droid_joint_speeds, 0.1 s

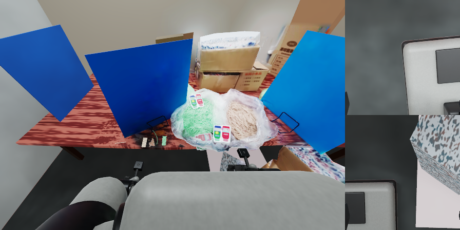R joints 53 28 24 -147 20 68 -7, 281 -286 138, 41 0 -91, -2 -100 -1, 89. L joints 56 32 11 -143 14 64 -2, 231 233 85, 29 -3 -96, -10 -100 0, 89. Torso joints 681. Base. Camera 64 58 792, 70 0 -72, -1 -100 0

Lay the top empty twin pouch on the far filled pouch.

[0.00, 0.00, 0.00, 0.00, 0.00, 0.00, 0.00, 0.01, 0.00, 0.00, 0.00, 0.00, 0.00, 0.00, 0.00, 0.01, 0.000, 0.053, -0.003, 0.00]
